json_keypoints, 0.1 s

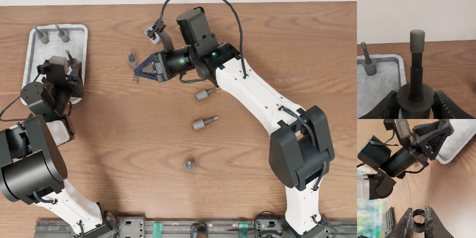R 382 151 217, -5 92 -39, 59 -29 -75, 13. L 457 368 116, 96 -15 -22, -15 -99 2, 26. Camera 28 39 888, 32 2 -95, 0 -100 -2
{"right": {"points": [388.8, 41.3, 264.0, 372.6, 156.2, 229.1, 392.1, 146.6, 204.2]}, "left": {"points": [341.2, 385.5, 142.0, 453.5, 344.9, 116.0, 460.3, 390.1, 115.1]}}

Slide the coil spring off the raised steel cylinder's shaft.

{"right": {"points": [409.1, 80.9, 238.7, 402.2, 194.9, 200.7, 408.1, 187.6, 183.0]}, "left": {"points": [373.9, 429.9, 139.6, 490.9, 438.0, 112.2, 487.7, 457.8, 112.0]}}
